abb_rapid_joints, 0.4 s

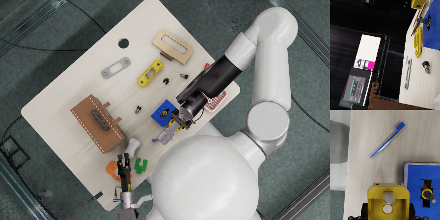R joints 71 48 -120 -128 46 51 3, 169 -87 99, -3 25 -97, 100 10 -1, 54. L joints 37 33 20 -80 75 -20 55, 214 177 107, 81 -59 1, -13 -20 -97, 60. Camera 182 -22 1421, 5 -4 -100, -67 -74 0
T_ROB_R: MoveAbsJ [71.1,48.0,-120.2,-127.6,46.0,50.9,2.6], vmax, fine, tool0;
T_ROB_R: g_MoveTo 54.0;
T_ROB_L: MoveAbsJ [36.6,32.7,20.2,-79.8,75.1,-19.7,54.9], vmax, fine, tool0;
T_ROB_L: g_MoveTo 60.1;

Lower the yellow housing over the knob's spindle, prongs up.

T_ROB_R: MoveAbsJ [74.4,45.7,-118.0,-123.2,47.3,49.8,7.4], vmax, fine, tool0;
T_ROB_R: g_MoveTo 12.6;
T_ROB_L: g_MoveTo 61.2;
